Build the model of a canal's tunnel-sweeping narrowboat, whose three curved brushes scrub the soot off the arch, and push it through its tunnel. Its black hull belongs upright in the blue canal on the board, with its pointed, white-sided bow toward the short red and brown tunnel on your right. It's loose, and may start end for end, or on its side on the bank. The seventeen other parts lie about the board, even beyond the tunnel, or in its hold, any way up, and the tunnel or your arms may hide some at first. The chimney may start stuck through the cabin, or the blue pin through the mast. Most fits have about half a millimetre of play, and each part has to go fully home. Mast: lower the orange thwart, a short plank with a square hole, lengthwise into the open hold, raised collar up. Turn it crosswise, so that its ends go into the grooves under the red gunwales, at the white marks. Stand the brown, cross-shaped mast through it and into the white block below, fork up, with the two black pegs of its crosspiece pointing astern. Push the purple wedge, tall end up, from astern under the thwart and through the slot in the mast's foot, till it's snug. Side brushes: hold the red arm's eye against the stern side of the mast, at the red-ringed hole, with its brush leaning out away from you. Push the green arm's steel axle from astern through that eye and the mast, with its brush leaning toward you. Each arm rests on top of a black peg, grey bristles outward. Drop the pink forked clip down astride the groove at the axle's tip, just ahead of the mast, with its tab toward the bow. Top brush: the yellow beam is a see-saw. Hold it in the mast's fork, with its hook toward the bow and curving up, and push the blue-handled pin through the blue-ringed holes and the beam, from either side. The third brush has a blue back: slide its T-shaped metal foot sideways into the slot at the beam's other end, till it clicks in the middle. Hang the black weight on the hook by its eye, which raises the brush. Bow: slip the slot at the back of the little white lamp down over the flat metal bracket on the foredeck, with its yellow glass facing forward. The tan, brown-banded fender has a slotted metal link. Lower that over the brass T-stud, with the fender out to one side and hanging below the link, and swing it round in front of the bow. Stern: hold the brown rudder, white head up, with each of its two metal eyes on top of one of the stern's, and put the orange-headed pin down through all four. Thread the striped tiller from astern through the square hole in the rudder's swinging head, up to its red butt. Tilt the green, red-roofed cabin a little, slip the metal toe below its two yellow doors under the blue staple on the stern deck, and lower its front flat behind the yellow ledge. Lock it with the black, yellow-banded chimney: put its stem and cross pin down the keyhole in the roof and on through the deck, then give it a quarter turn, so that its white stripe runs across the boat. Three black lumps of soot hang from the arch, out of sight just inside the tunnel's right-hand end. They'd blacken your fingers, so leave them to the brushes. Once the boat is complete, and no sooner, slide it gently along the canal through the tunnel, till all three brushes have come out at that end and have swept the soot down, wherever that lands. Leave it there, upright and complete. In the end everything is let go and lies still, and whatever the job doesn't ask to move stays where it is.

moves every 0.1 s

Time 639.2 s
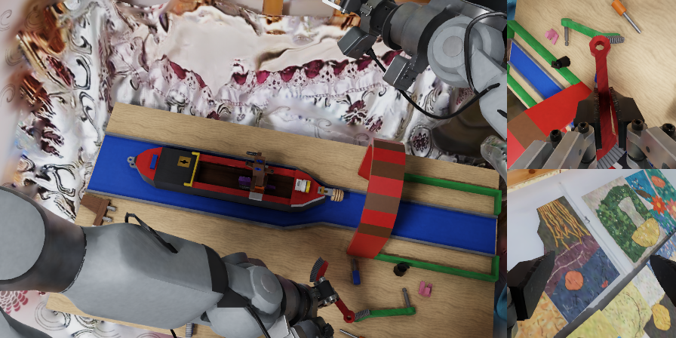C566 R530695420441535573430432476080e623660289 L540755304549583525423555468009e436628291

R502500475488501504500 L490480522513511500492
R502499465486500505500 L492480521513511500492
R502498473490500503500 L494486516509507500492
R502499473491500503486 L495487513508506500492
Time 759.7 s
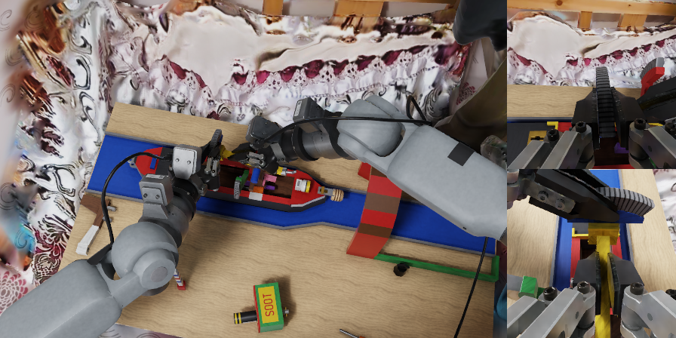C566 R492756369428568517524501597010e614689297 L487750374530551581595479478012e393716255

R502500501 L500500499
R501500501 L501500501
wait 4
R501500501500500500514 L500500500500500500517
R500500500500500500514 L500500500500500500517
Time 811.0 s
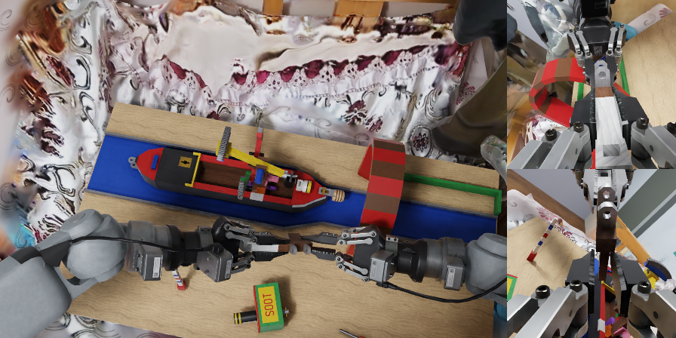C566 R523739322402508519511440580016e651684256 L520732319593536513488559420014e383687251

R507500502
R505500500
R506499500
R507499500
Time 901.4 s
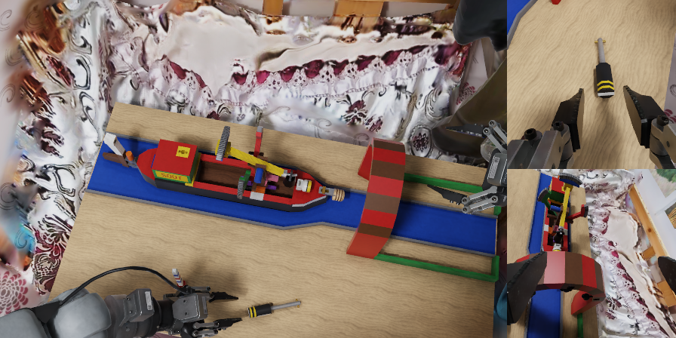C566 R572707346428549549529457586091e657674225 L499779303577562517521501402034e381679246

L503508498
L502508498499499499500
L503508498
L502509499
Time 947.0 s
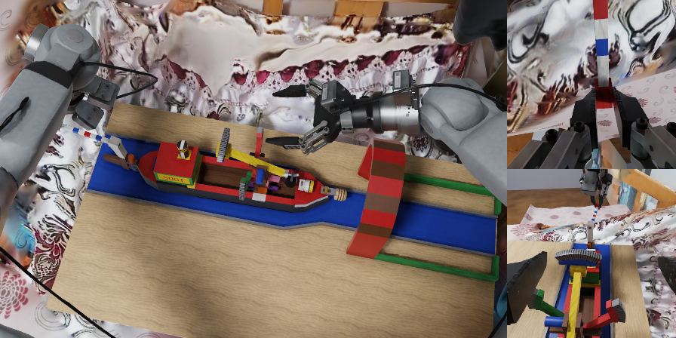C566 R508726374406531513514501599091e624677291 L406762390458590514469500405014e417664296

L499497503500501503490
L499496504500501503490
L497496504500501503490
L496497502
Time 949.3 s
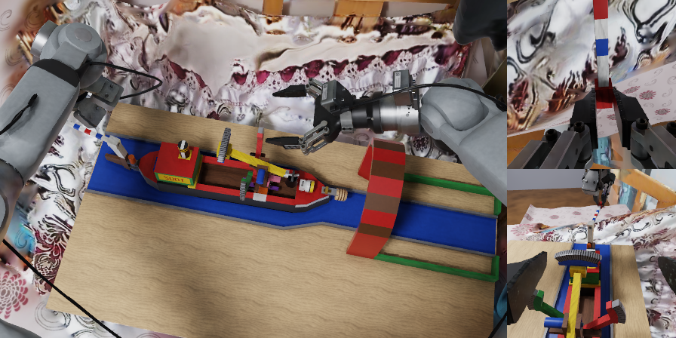C566 R508726374406531513514501599091e624677291 L407761393457588517463499407014e419662297

L503500500
L503500500e503494501
L503501499e503493500
hold
L501501500
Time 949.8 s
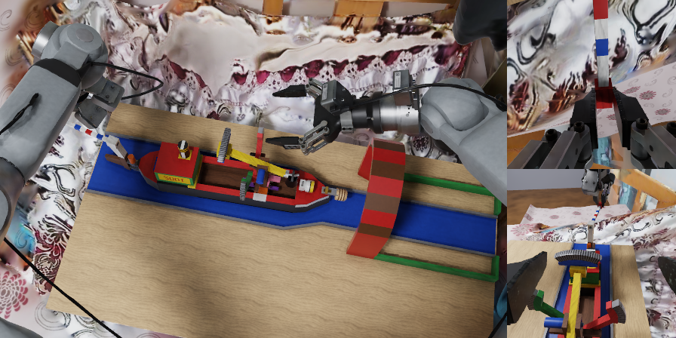C566 R508726374406531513514501599091e624677291 L407761392457589517462499407014e420661297

L502502500
L501502500
L501502500
L501501501
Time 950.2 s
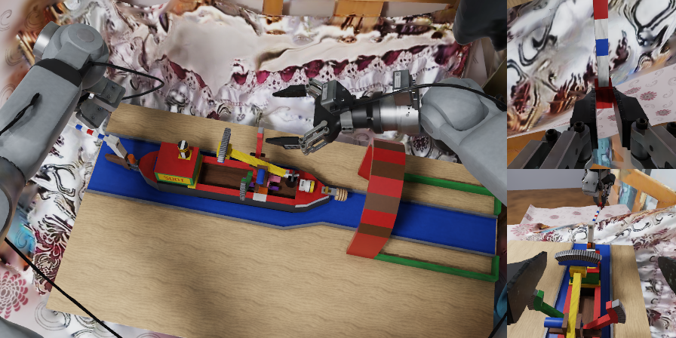C566 R508726374406531513514501599091e624677291 L408761393457589517462499407014e420661298

hold
L501500501
hold
L500499500e504494501
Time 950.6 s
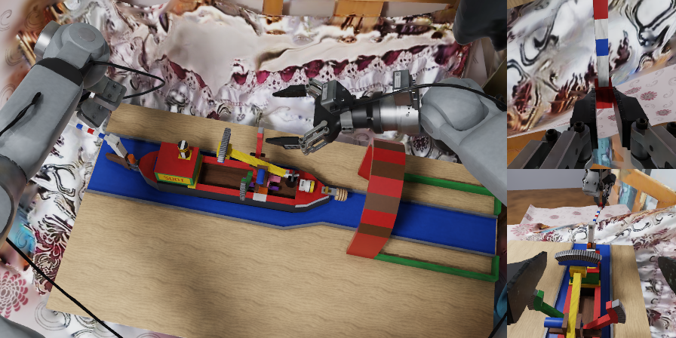C566 R508726374406531513514501599091e624677291 L408761393457589517462500407014e420661298

Le503493500
L499497500
L500498499
L500499499
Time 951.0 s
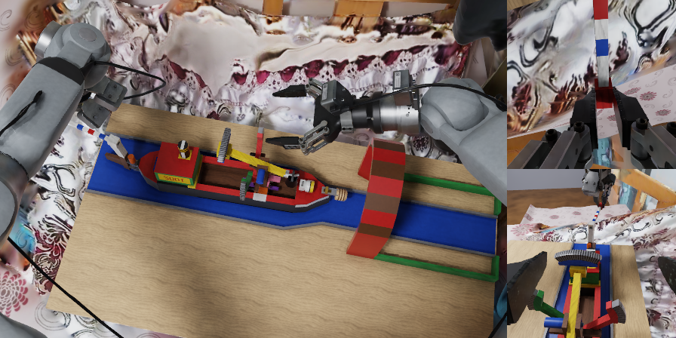C566 R508726374406531513514501599091e624677291 L408761392457589517462499407014e421659298

L500500499
L501500499
hold
hold
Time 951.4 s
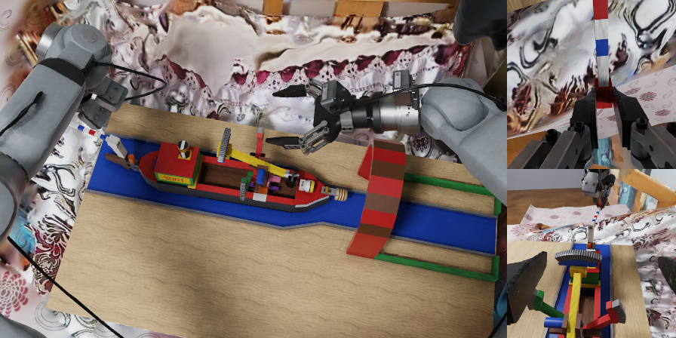C566 R508726374406531513514501599091e624677291 L409761392457589517462499407014e421659298

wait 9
L502499499501500501490
L504499498
L506499497500500502490
L506500497
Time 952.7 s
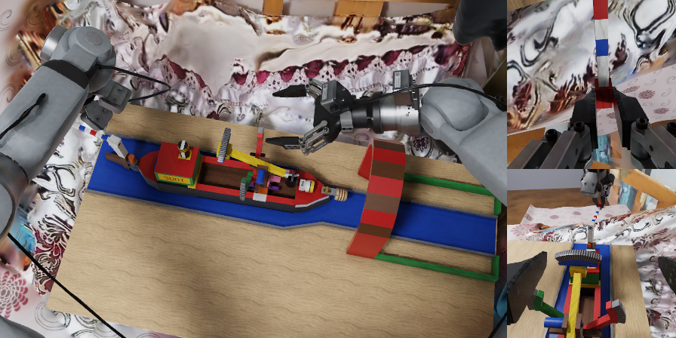C566 R508726374406531513514501599091e624677291 L409761392455588518463500407014e421658298

L508500496500500502490
L506501497
L506500497
L505500496499499501490
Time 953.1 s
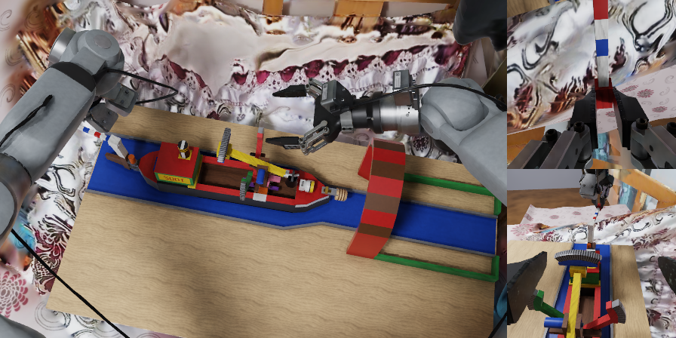C566 R508726374406531513514501599091e624677291 L411760390454587517464499407014e421657298

L504500497e506495502
L504501498
L502500499
L503500498500499500490
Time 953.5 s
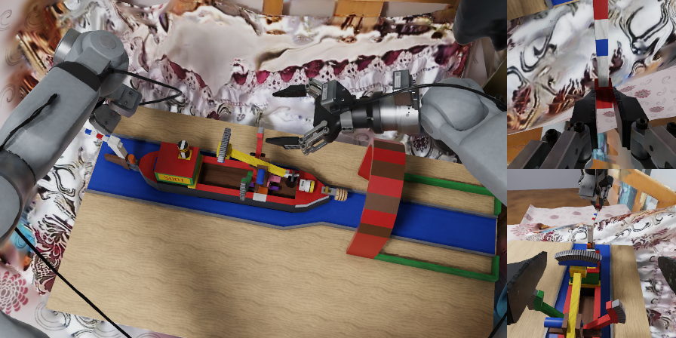C566 R508726374406531513514501599091e624677291 L412761390453587517465499406014e423656298

L504501498
L504501498
L503501499
L502500500
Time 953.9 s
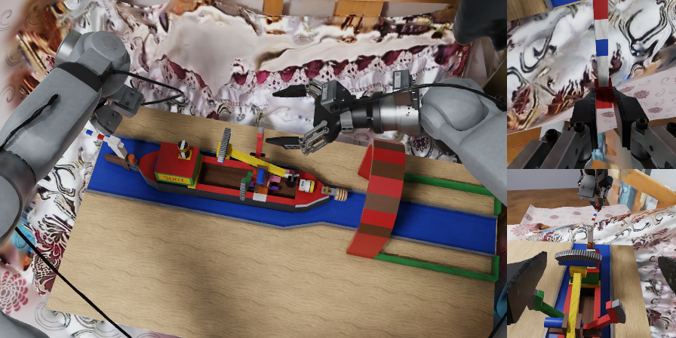C566 R508726374406531513514501599091e624677291 L413761389453587516465499406014e423656298

L502500500
L502500500
L502500500
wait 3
L502501498500498500490
L504501496
L505501495500497500490
L505501494500497500490
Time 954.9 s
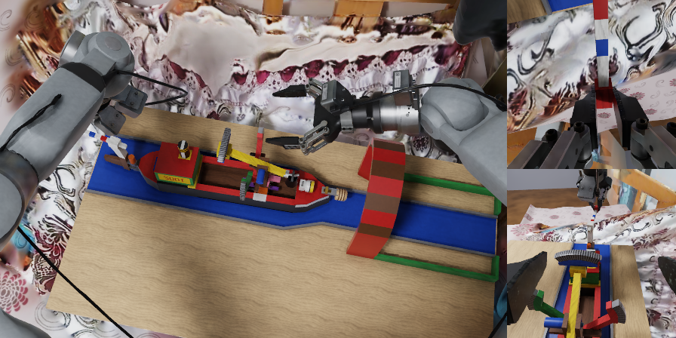C566 R508726374406531513514501599091e624677291 L414761388452587514469499405014e423656298

L504501497
L505501497500499500490
L506501496e506494502
L507501496500499500490e507494502
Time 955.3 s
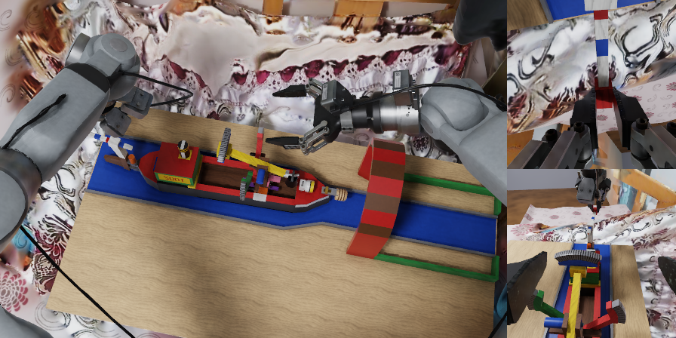C566 R508726374406531513514501599091e624677291 L417761386453587514471499404014e424655299

L501499498
L502500497500499501490
L504501496
L506502496500499500490
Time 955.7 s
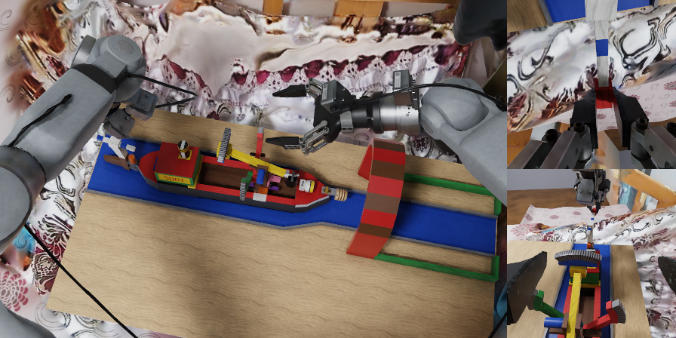C566 R508726374406531513514501599091e624677291 L418761385452587513472499404014e425654299

L503501497
L504501498500499500490
L505501497500498500490e507495502
L507501497e508495502
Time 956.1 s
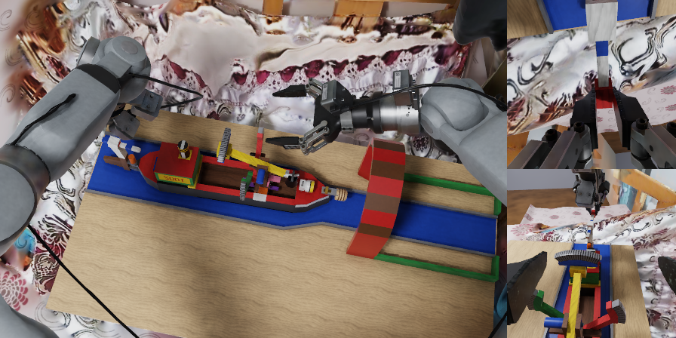C566 R508726374406531513514501599091e624677291 L420762384452587512474499403014e427653299

L501499498
L502500498500499501490
L504501497
L505501497500499500490
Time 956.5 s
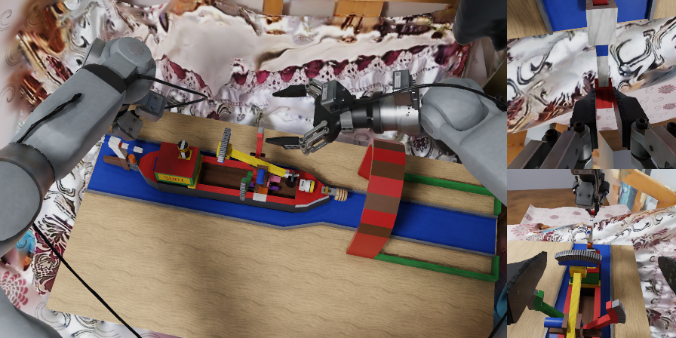C566 R508726374406531513514501599091e624677291 L421762384451586512476499403014e428652300

L504502497
L504501498500499500490
L506501497e507496502
L507501497500498500490e508495502
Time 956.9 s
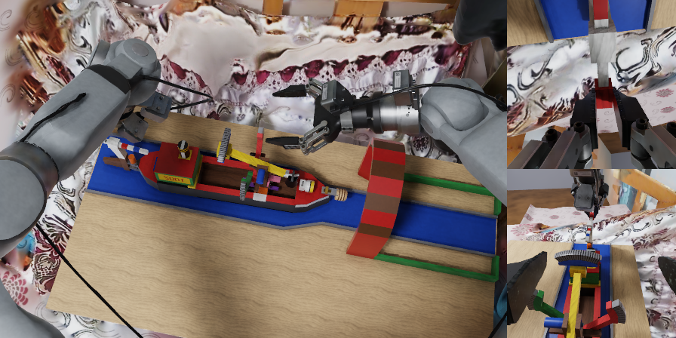C566 R508726374406531513514501599091e624677291 L424762383452587511477499403014e429652300

L502500498
L502500498
L503501497
L505501497500499500490
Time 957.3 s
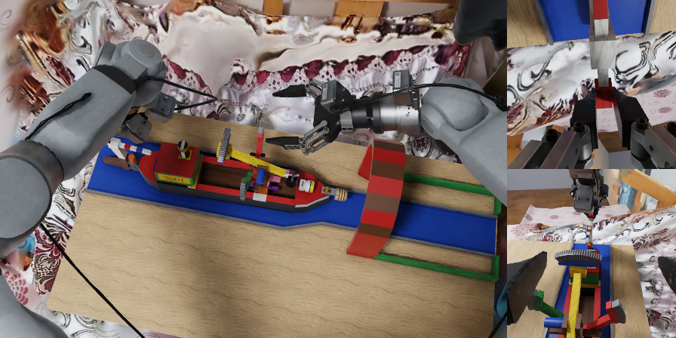C566 R508726374406531513514501599091e624677291 L425762382451587510479499402014e430651301

L504501498
L504501498500499500490
L506501497
L507502497500499500490e509496502
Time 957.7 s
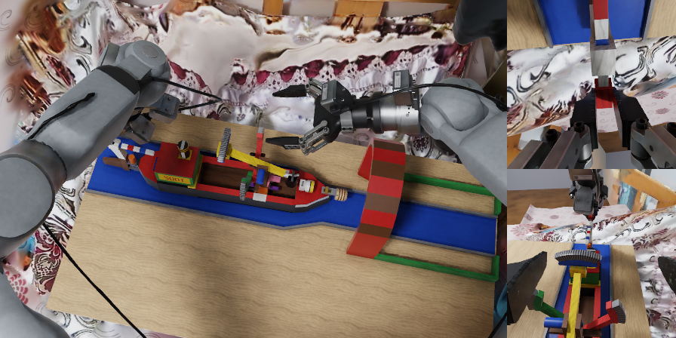C566 R508726374406531513514501599091e624677291 L427763381451587509480500402014e431651301

L506501498e509495502
L501499499500499501490
L502500498
L502500499
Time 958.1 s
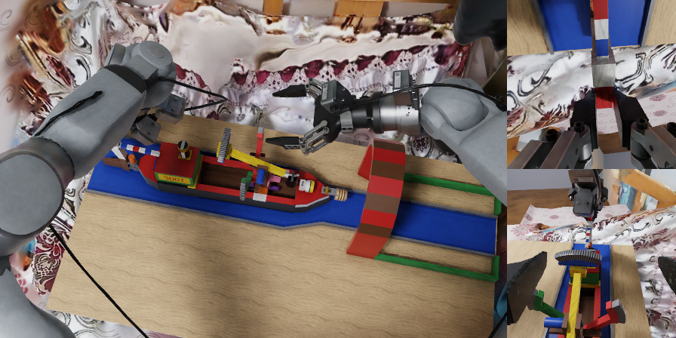C566 R508726374406531513514501599091e624677291 L429763381451587509481500402014e434650302

L502501499500499500490
L503501498
L503501498e508497502
L504501498500499500490e509496502
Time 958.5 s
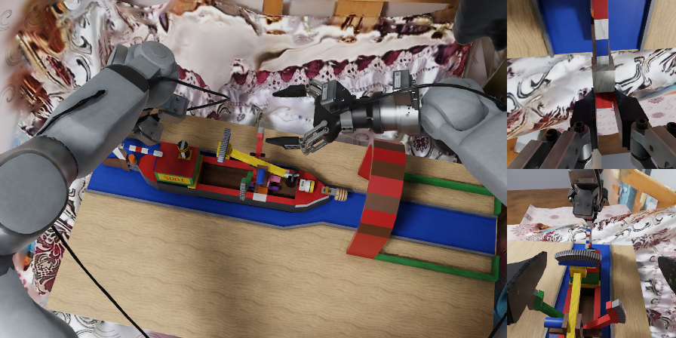C566 R508726374406531513514501599091e624677291 L430763380451587508483500401014e435649302

L502500499
L503501499
L503501499
L503501499
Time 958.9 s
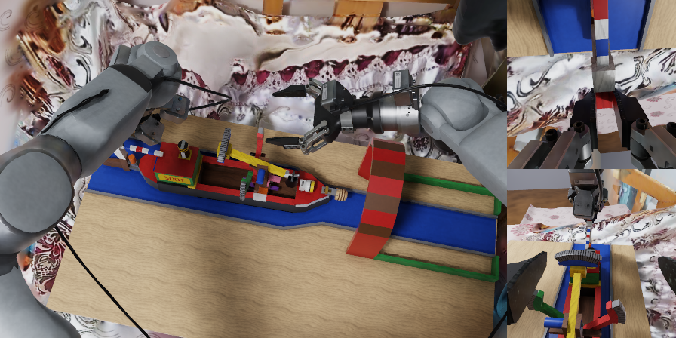C566 R508726374406531513514501599091e624677291 L430763380450586508483500401014e436649302

L503501499
L503501499
L502501499
L502501499
L502501499
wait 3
L501501499499500500514
L501501499499500500514
L501501500500500500512
L498501500
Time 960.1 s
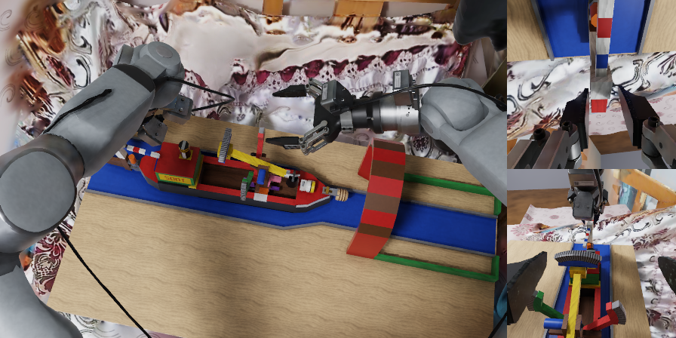C566 R508726374406531513514501599091e624677291 L432763380451587508483499401026e437649302

L497500501
L497499501
L498499501
L501495500
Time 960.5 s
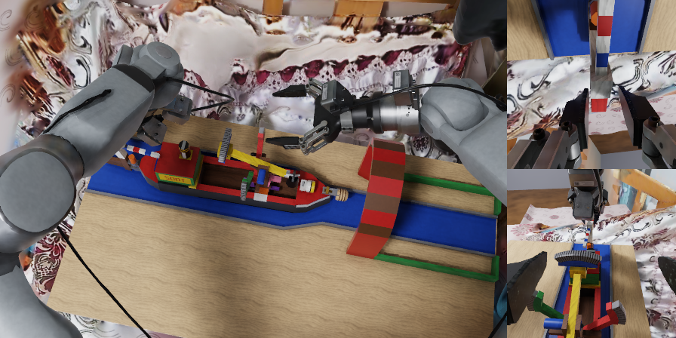C566 R508726374406531513514501599091e624677291 L431763380451587508483499401026e437648302

L503492500
L507485500
L510482500
L510483500
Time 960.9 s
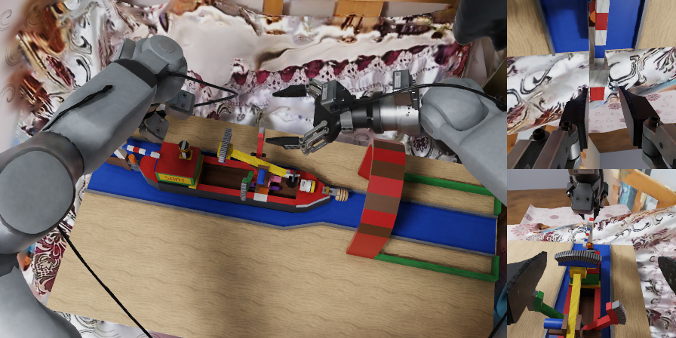C566 R508726374406531513514501599091e624677291 L433758380450587508484499401026e437646302

L508486500
L505492500
L504496501e506495500
L502499500e505496500
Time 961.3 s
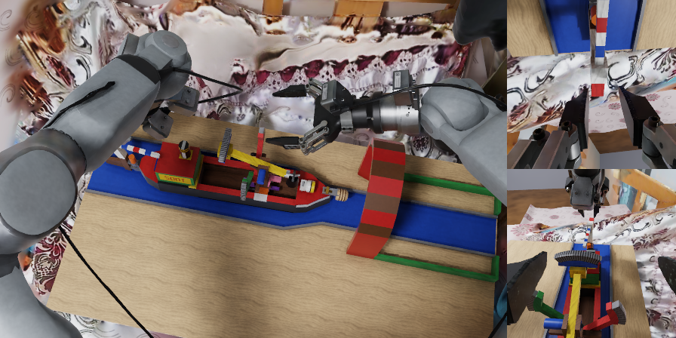C566 R508726374406531513514501599091e624677291 L435756379451587508484499401026e438644301

L499498501
hold
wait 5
R507498499 L502496500501500496500
R514496497501501499500 L503492499503500491500
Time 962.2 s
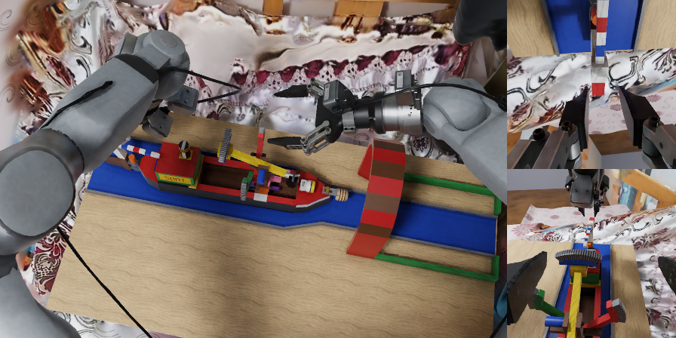C566 R510726374406531513514501599091e625676290 L435755379454588509483501401026e436643300

R524492494503503497500 L502488499505499488500
R529489490505503495500 L504487497505500486500
R526490489505502495500 L505489497504500487500
R525490487505502495500 L504491497504500488500
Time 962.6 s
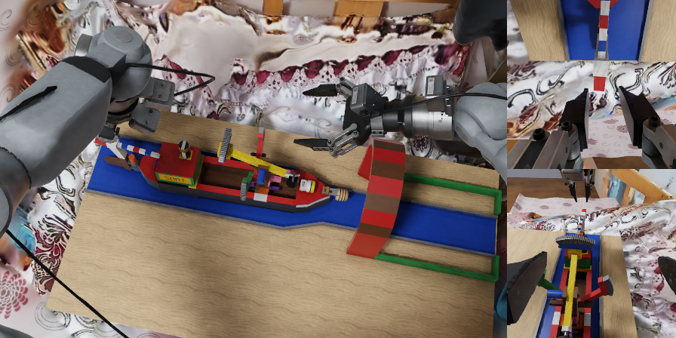C566 R522723371409535520519493598091e634672281 L436750379470594515485511402026e424640292

R527490484505502495500e524498471 L505493497504501488500
R531488484505503495500e525501467 L504493496504500487500
R515491490503502498500 L503495497502500492500
R514491488503501498500 L503497497503500493492
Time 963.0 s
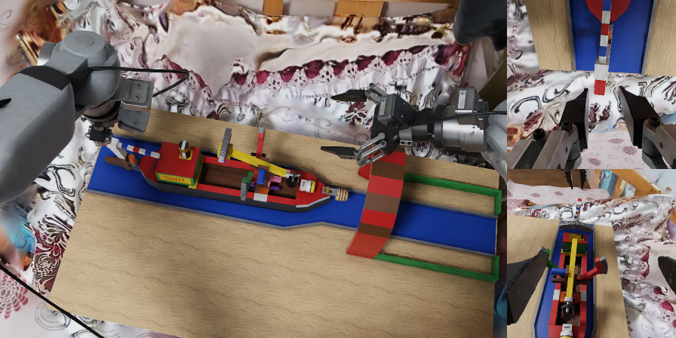C566 R532719367412539525521486597091e642671270 L438748378483597520486518403025e414640285

R522491484504501496500 L505497497504500490492
R532488484505503495500 L503496495504500487494
R516493489503502497500 L503497498502500492500
R515493488503501497500 L503499498503500492495
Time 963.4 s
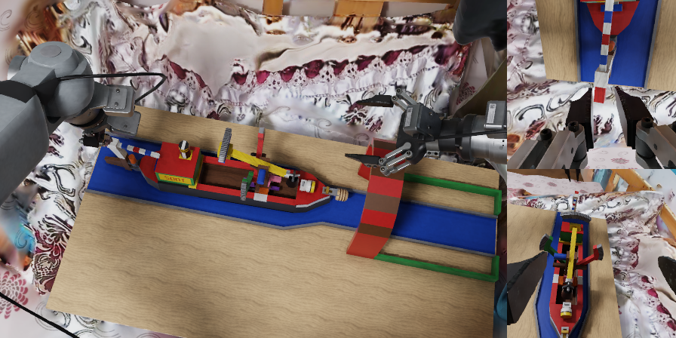C566 R542716362415542530524480595091e648670260 L439747377496597525488524404018e406642279

R523493483503502496500 L505499497504500489495
R531489483504503496500e515508463 L502501494504499487500
R516493488503501497500e509508478 L503499497502500493500
R514492488504501497500 L503500497502500493495
